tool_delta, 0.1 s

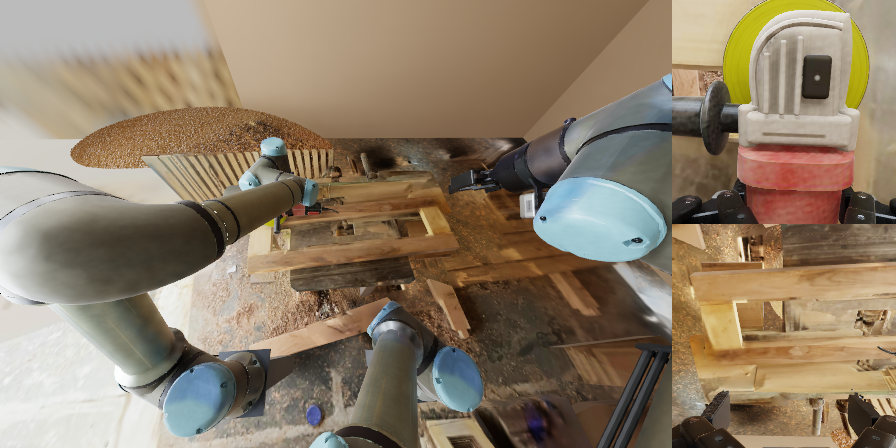R 330 333 324, -2 88 48, -100 2 -7, 88. L -185 680 519, -1 100 0, -17 0 99, 60. Camera 768, 2 84 54, 100 -3 0

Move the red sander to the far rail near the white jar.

L500500504500500500459
